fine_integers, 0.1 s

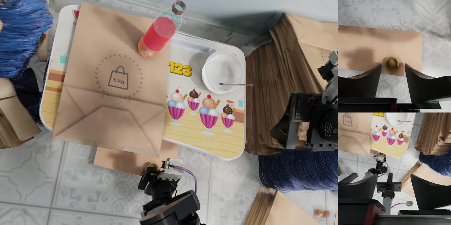R 270 -274 558, 48 -1 -88, 0 -100 1, 87. L 258 -140 49, 85 -13 -51, -17 -99 -3, 60. Camera 146 196 1104, 26 -34 -90, -8 -94 33
27027,-27369,55842,30358,34,7706,8700,25757,-13986,4934,26671,-2417,15244,6046

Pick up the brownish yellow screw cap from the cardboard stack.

27030,-27368,55848,30357,35,7711,8700,26200,-13938,4804,26701,-2605,15088,5988
